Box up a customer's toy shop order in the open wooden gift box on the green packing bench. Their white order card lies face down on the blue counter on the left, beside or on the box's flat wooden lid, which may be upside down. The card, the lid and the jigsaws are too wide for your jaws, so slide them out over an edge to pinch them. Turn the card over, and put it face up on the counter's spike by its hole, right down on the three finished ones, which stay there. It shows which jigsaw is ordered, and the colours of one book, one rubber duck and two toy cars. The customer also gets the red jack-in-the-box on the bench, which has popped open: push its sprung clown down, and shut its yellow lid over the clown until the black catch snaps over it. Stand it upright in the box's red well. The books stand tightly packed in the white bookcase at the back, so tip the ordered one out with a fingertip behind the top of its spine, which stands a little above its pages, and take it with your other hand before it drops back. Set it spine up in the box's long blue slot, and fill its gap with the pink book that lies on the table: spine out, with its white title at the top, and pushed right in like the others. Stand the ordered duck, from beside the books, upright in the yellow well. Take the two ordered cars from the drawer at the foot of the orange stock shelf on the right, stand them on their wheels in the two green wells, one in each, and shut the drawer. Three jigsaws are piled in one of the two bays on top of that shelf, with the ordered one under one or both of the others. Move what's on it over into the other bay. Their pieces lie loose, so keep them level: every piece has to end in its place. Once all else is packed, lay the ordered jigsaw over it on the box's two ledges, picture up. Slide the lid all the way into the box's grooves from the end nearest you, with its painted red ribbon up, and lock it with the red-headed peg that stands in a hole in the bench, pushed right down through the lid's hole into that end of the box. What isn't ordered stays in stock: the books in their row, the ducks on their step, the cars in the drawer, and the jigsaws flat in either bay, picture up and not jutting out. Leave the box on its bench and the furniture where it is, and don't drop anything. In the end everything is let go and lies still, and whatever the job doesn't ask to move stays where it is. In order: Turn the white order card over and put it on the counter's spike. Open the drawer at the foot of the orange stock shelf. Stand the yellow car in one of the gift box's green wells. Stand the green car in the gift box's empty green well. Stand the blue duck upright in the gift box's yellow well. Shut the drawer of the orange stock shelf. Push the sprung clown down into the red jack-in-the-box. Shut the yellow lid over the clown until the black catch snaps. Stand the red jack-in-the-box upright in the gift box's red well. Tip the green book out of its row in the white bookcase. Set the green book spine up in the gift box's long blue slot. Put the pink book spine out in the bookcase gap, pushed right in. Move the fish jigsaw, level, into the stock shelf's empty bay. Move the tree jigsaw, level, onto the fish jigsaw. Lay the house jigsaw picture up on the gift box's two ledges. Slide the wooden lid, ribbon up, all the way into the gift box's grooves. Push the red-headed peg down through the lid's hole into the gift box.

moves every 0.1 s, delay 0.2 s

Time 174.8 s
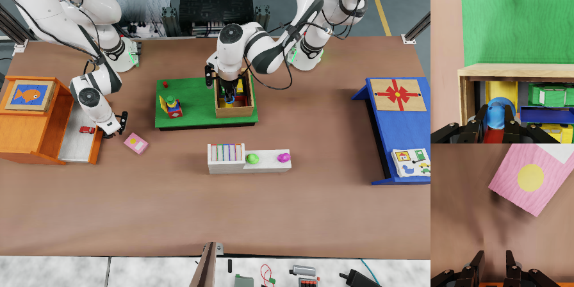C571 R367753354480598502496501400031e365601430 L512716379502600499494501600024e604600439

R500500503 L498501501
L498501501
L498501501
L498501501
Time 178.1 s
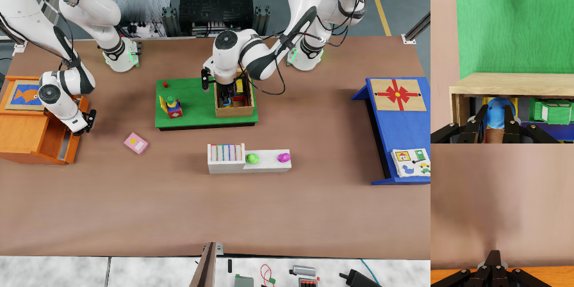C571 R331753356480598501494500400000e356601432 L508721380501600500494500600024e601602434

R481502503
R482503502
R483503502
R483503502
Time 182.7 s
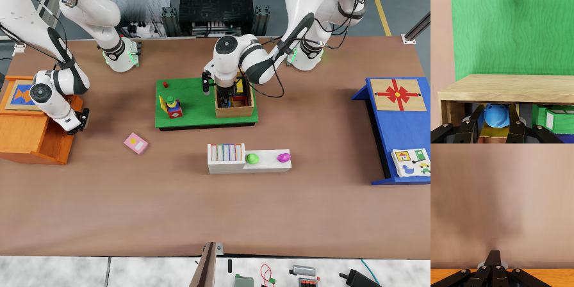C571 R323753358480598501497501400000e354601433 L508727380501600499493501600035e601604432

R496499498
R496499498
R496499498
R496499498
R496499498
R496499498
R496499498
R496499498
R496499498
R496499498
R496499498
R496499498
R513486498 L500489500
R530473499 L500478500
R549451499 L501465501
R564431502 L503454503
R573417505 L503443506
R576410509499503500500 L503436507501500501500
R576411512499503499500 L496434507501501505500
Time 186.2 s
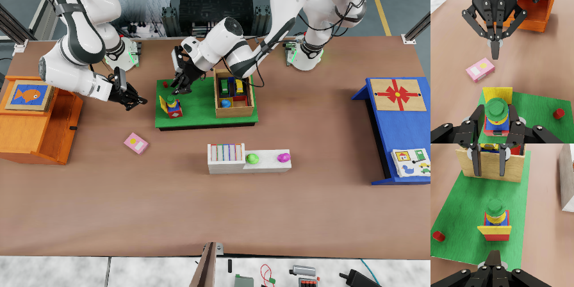C571 R424707369560579514524499403000e363593462 L453698378433573484477500597035e593608430

R517495505500501496500 L498490492
R517489504500501495500 L501489494
R517489505500501495500 L503493497
R514491506500501496500 L505497500
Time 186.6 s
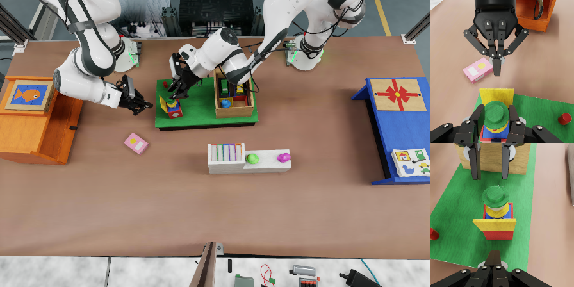C571 R426716369560578516525501403000e365594455 L449702376432572484477499597035e589612426

R508493506 L505499501
R503495505 L505501502
R499498504 L505503502
R497501504 L505503503
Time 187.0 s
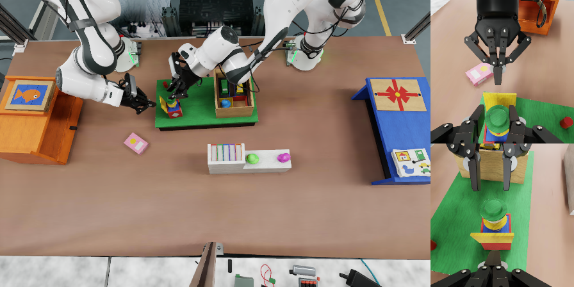C571 R430713370563576516525500403000e365594456 L449700375432571483476500597035e589612427

R497502504 L504503503
R499502504 L503501502
R500501502 L502500501
hold
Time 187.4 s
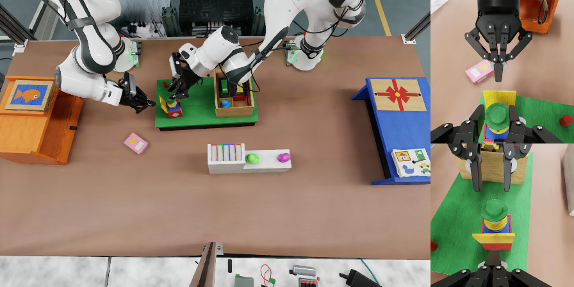C571 R430713370563576515524500403000e365594457 L450701376432572484476500597035e589611427

hold
hold
hold
L499501499500500501465
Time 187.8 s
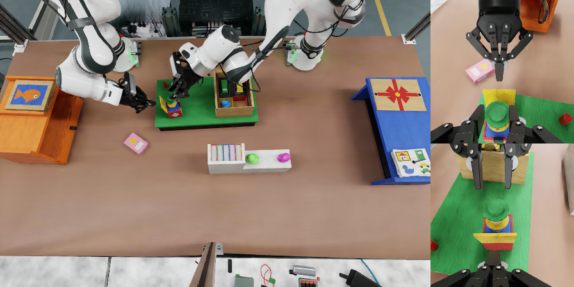C571 R430713371563576516524500403000e365594457 L450701376433572483476500597035e589611427

L499501500500500501465
L499501499500500501466
L499500499500500501482
hold
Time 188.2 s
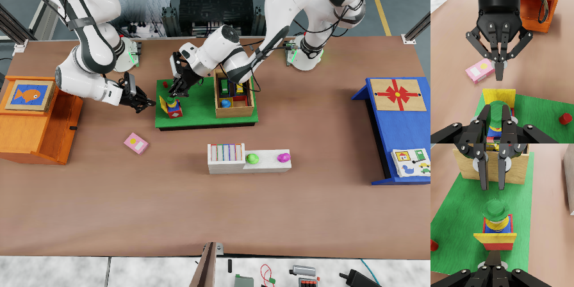C571 R430713371563576515524500403000e365594457 L450701376433572483476500597011e589611427

hold
hold
hold
hold
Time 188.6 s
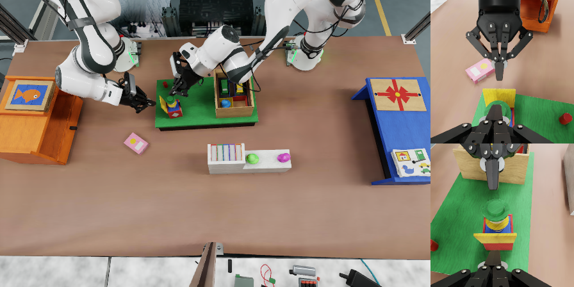C571 R430713371563576516524500403000e365594457 L450701376433572483476500597000e589611427

hold
hold
hold
L494514499
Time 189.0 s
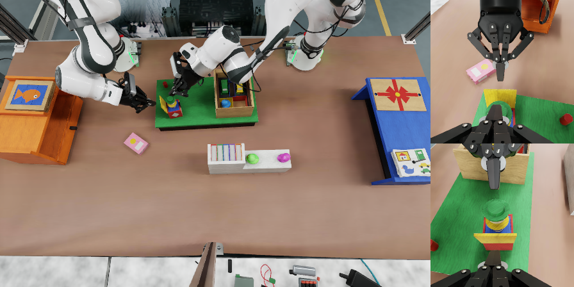C571 R430713371563576516524500403000e365594457 L451701376432572483476500597000e589611427

L490527497
L490535497
L490539497
L491527497
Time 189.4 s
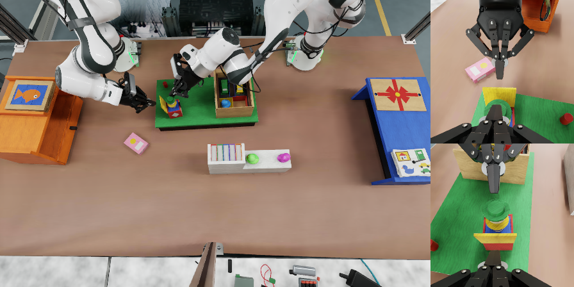C571 R430713371563576516524500403000e365594457 L450704376432572484475499597000e589612426

L491523497
L491518497
L491517497
L491513497
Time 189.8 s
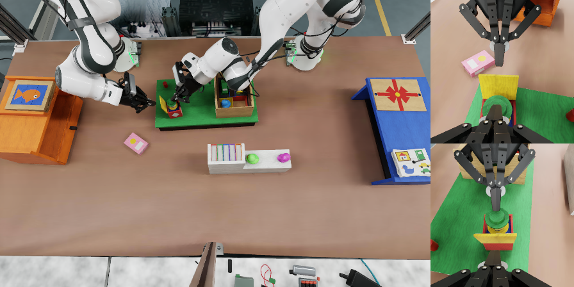C571 R430713371563576516524500403000e365594457 L450714376432572484475498597000e585617423

L491512497
L491512497
L491512497498502499500
L491512497498502499500
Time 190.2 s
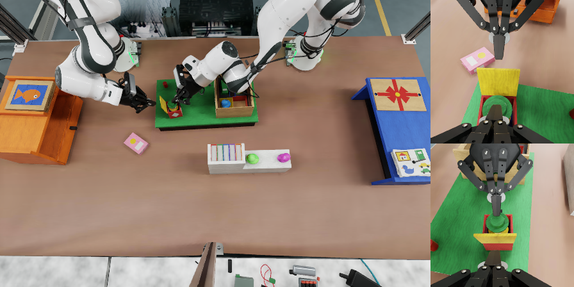C571 R430713371563576516524500403000e365594457 L450718376432572484475498597000e584618422

L491512497498502500500
L491512497498502500500
L491511497498502500500
L491508497498502500500
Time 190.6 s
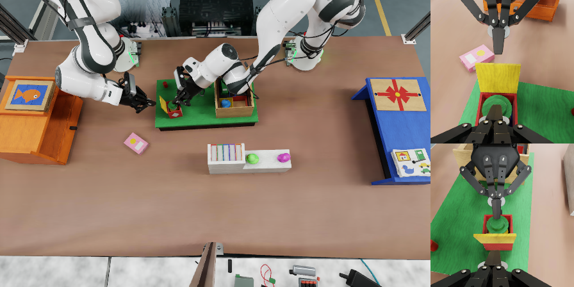C571 R430713371563576516524500403000e365594457 L450720376432572484475498597000e583619421

L491505497498502499500
L491503497497502499500
L491502497497502499500
L491502497497502499500
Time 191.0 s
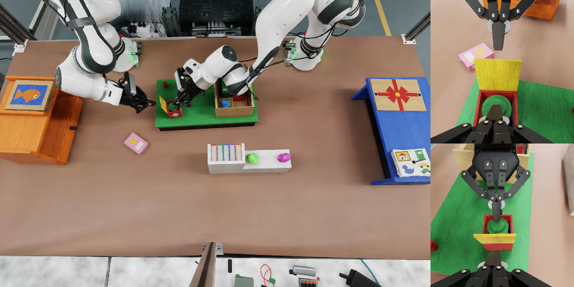C571 R430713371563576516524500403000e365594457 L450722376432572484475497597000e583621420

L492502497
L494502497
L497503498
L500503498
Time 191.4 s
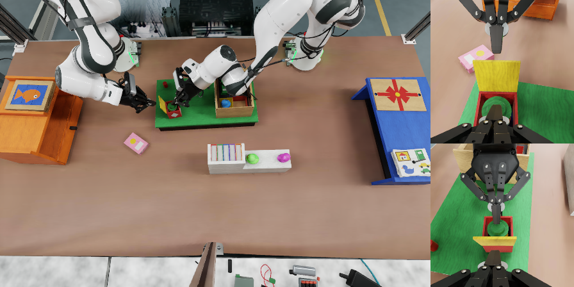C571 R430713371563576516524500403000e365594457 L448722375432571483476500597000e581621421

L502502499
L503501500
L503500500
L503499500
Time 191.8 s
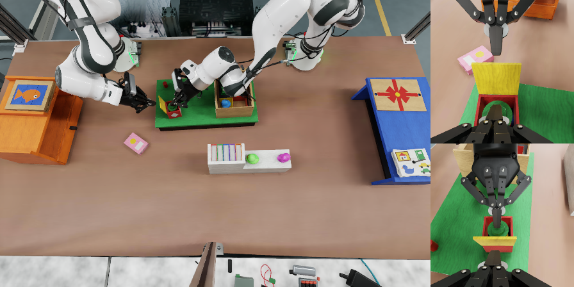C571 R430713371563576516524500403000e365594457 L447723375432571484477500597000e580622420

L503499500
L503499501
L503499501
L503499501
L503499501
L503499501
L503499501
L503499501
L503499501
L503499501
L503500501
L503500501
L502500501
R507503502
R514506504
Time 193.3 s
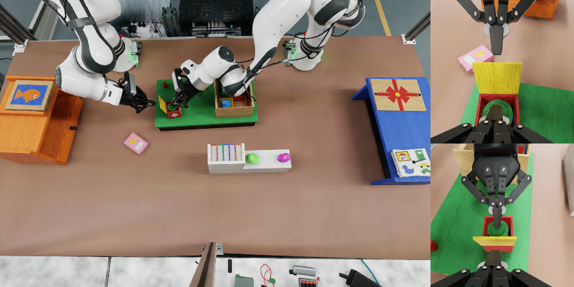C571 R430713371563576516524500403000e365594457 L448722375432572484477500597000e581622421

R521506506
R524506506
R524506505
R523505503
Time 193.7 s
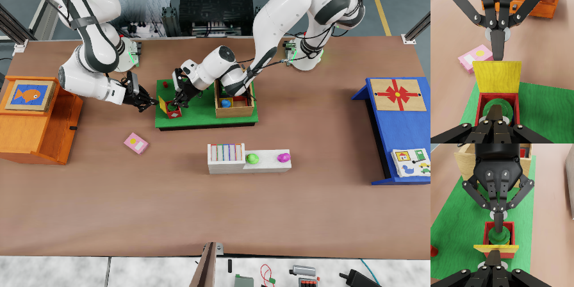C571 R433713372564575516525500403000e366594457 L448722375432572484477500597000e581622421

R520505502500503502500
R514504500500503502500
R512505499500503502500
R511505499
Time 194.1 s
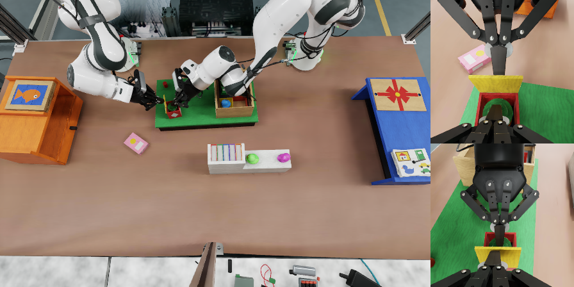C571 R439714374563576516526499403000e367594457 L448722375432572484477500597000e581622421

R511506499
R512507499
R513508499
R512507499
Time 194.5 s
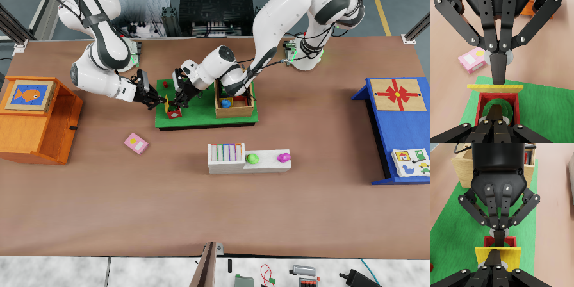C571 R442714375563576516525499403000e367594456 L448722375432572484477500597000e581622421

R509506498
R506505497
R505504497
R504503497
